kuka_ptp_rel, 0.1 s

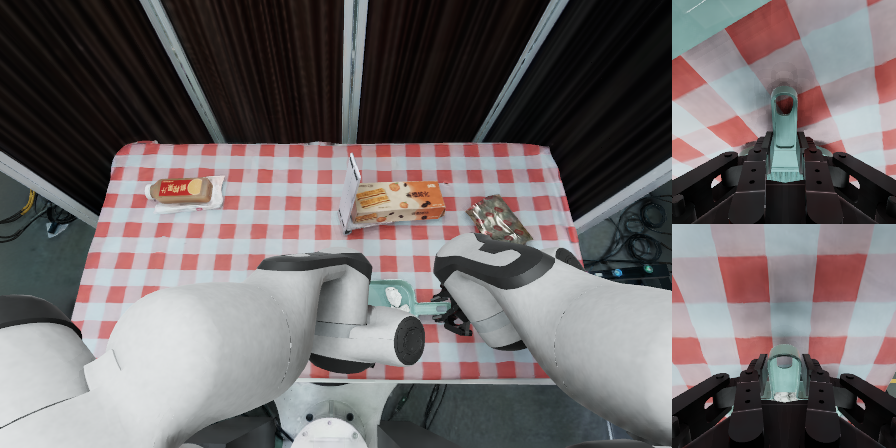R joints -3 4 -4 -159 47 151 -8, 349 -263 49, -1 35 -94, -100 -2 0, 30. L joints -29 19 -19 -141 50 133 -21, 320 4 32, 21 47 -86, -91 42 0, 20. Camera 188 -44 886, 39 1 -92, 3 -100 0

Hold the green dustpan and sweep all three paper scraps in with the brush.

R: GRIP(0.0)
L: PTP_REL {A1 0.07, A2 -0.13, A3 -0.01, A4 -0.14, A5 -0.01, A6 0.14, A7 0.02}
L: GRIP(0.0)
